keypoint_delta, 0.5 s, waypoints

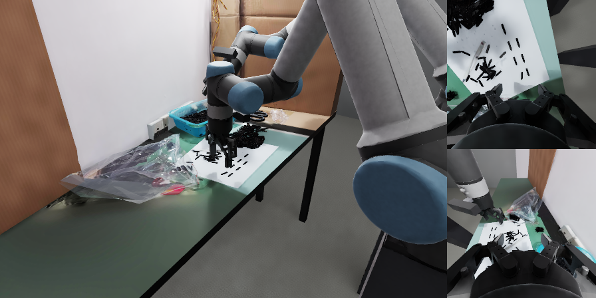R -35 350 988, -46 64 -61, -80 1 61, 85. L -11 484 769, 0 100 0, 55 1 -84, 85. Camera 549, 0 50 86, 100 0 0

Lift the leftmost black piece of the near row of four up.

R499502499500500501500501501 L500501501502499499501500498
